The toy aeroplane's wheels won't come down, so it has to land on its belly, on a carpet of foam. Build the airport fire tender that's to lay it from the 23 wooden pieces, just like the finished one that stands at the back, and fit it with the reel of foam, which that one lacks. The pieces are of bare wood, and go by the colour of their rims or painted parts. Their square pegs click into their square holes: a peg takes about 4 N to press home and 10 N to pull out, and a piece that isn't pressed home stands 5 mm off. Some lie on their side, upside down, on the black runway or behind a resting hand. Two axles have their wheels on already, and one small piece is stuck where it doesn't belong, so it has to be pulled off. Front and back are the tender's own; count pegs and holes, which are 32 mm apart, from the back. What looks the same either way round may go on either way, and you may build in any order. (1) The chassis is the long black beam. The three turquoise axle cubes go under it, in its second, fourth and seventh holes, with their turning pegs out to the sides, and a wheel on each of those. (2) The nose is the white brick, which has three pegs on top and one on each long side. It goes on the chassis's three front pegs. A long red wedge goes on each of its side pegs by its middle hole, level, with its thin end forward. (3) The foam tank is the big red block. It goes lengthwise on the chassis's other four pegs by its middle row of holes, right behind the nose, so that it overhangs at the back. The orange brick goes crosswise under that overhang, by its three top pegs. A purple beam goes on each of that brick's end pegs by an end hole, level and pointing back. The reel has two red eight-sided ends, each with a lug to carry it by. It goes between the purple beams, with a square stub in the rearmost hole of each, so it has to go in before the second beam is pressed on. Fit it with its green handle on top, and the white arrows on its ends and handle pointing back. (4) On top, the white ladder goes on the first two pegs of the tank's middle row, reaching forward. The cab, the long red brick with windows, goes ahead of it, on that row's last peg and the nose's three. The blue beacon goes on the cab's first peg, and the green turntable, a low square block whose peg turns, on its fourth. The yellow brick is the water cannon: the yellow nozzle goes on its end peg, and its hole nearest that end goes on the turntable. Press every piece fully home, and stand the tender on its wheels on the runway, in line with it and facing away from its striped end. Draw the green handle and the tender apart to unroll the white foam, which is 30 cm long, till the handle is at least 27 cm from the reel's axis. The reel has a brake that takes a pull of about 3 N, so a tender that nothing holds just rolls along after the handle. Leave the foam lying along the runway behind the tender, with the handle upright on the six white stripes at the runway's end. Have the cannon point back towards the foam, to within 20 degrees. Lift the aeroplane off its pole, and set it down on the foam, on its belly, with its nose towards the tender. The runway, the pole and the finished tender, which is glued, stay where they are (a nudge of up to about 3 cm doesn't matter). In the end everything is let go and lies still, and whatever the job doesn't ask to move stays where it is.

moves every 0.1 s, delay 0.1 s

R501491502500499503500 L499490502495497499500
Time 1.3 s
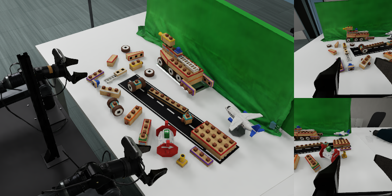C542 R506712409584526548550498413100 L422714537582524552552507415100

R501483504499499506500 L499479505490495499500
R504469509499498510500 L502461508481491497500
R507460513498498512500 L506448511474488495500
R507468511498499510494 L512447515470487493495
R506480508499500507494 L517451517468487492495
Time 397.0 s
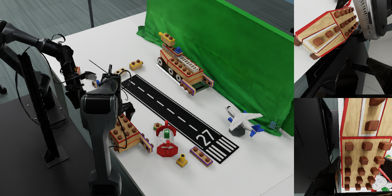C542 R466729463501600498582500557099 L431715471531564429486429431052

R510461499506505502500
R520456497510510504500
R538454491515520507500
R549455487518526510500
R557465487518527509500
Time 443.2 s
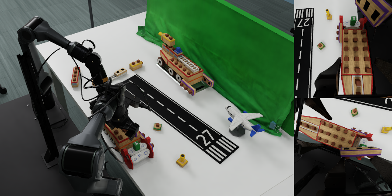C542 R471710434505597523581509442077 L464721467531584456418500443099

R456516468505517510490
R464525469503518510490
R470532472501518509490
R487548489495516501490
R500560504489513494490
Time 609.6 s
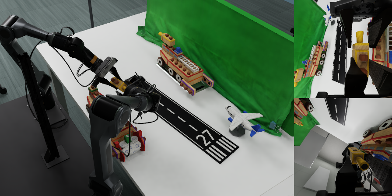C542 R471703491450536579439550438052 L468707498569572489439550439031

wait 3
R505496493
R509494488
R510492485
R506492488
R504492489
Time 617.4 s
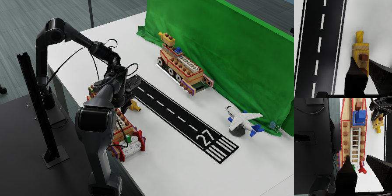C542 R467713460490599514583500556052 L474746512525594478435500424031

hold
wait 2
L500500499500501500523
L500500499500500500523
L500500500500500500518
hold
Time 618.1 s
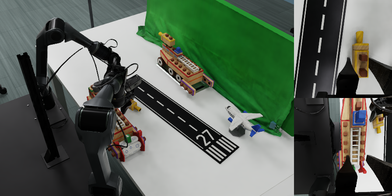C542 R467713460490599514583500556052 L474746512525594479435500424051

hold
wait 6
R499506502
R498511503
R498514503
R498514499
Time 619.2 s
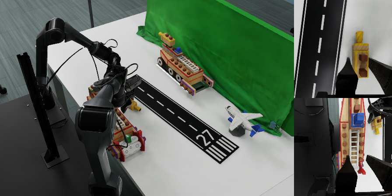C542 R467713462491598516583498556052 L474746511525594479435500424052

R499515498
R498515498497500501500
R498517498497500501500
R498517498
R498517497
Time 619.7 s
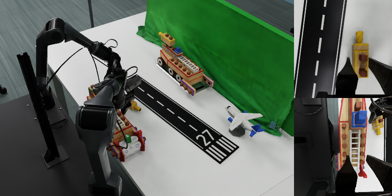C542 R466717463491598517583498556052 L474746511525594479435500424052

R498514497
R498511497
R498509496
R498508496497500501460
R498508496497500501460
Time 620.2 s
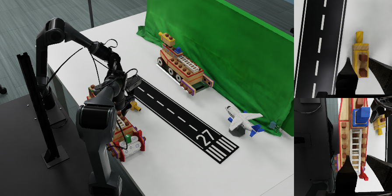C542 R466718463491598516583498556037 L474746511525594479435500424052

R499508496497500501464
R501507497498500500472
R501507497498500500472
R501507497498500500472
R501506497
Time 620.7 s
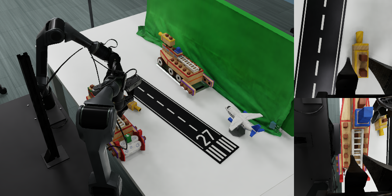C542 R465718463490598516582499557030 L474746511525594479435500424052

R501506497
R501506497
R501506497
R501506497
R501506497
R501506497
R501506497
R501506497
R501506497
R501506497
R501506497
R501506497
R501508495497500501490
R501509494496500502490
R501511493495500502490
R501512493495500501490
R501514492494500501490
R498515488492500501491
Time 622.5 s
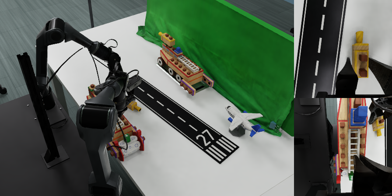C542 R467719464490598519583498556008 L474746511525594479435500424052

R496514487491499502500
R496515486491499502500
R496514486492499503500
R496514486494499504497
R495514486494499504497
R495513487494499503497
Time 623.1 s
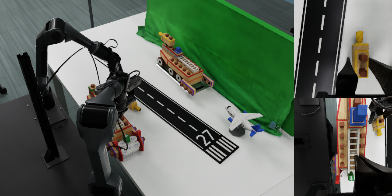C542 R467719464489598519583498555005 L474746511525594479435500424052

R495512486493498502497
R495512487493498502497
R495511487493499502497
R495512487493499502497
R495512487492499501497
R494512487490499500497
R495513487488499499497
R494514487487499498497
R495513486487499499497
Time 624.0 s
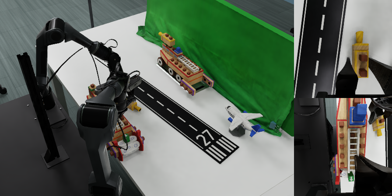C542 R467720465490598518583498555005 L474746511525594479435500424052

R496514484488499499497
R497514482488499500497
R497514483489499500497
R497514483489498500497
R497514483489498500497
R497515482490498501497
R497516481491499503497
R497513482492499502497
R497510484494498502497
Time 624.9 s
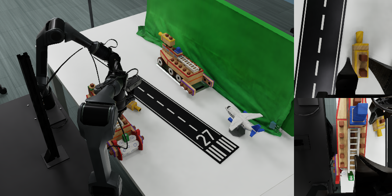C542 R467720465491598517583498555005 L474746511525594479435500424052

R497510484494498502497
R497510484493498502497
R496510485493498501497
R496510485493498501497
R497510485493499501497
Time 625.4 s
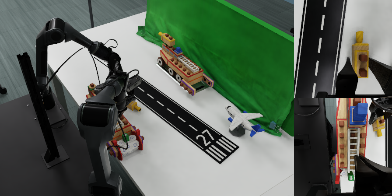C542 R467720465490598518583498555005 L474746511525594479435500424052

R497510485493499501497
R496510485493499501497
R496510485493499501497
R496510485493499501497
R497510485493499501497
R497510485493499501497
R497510485493499501497
R496510485493499501497
R498504493496499501497
R501498500500500500497
hold
R500501497
R499501497
R499501497
R499501497
R499501497
R499501497
R499501497
R500501498
R500501498
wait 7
R502492498
R504483498499501499497
R505478498
R504474501502502499497
R501477506505501500497
R497482510507500500497
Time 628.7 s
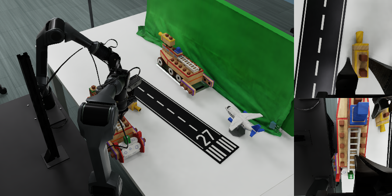C542 R468719462491599510583502555005 L474746511525594479435500424052

R496484512508500501497
R495485512508500501497
R495486512508500501497
R495486512508500501497
R495485512508500501497
R495485512508500501497
R495485512508500501497
R496486511507500501497
R497487510507500501497
